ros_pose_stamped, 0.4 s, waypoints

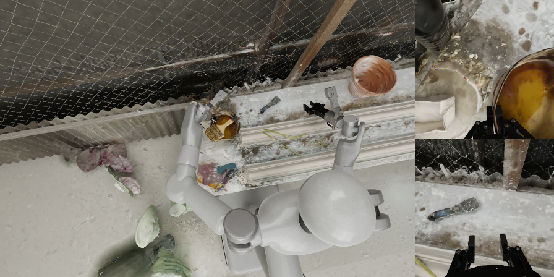R 508 -288 197, 72 22 -65, 23 -97 -7, 34. L 564 197 109, 25 -36 -90, -76 -65 5, 5. Camera 98 322 1357, 27 -5 -96, -17 -99 1
right_pose: {position: {x: 0.5085, y: -0.2882, z: 0.1973}, orientation: {x: -0.905, y: -0.093, z: -0.408, w: 0.081}}
right_gripper: {position: 0.0339}
left_pose: {position: {x: 0.5639, y: 0.1974, z: 0.1090}, orientation: {x: 0.887, y: -0.403, z: 0.193, w: 0.114}}
left_gripper: {position: 0.0048}

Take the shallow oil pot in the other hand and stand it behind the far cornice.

right_pose: {position: {x: 0.5649, y: -0.2332, z: 0.1962}, orientation: {x: -0.923, y: -0.110, z: -0.345, w: 0.127}}
right_gripper: {position: 0.0335}
left_pose: {position: {x: 0.5993, y: 0.0481, z: 0.1385}, orientation: {x: 0.957, y: -0.182, z: 0.219, w: 0.061}}
left_gripper: {position: 0.0000}
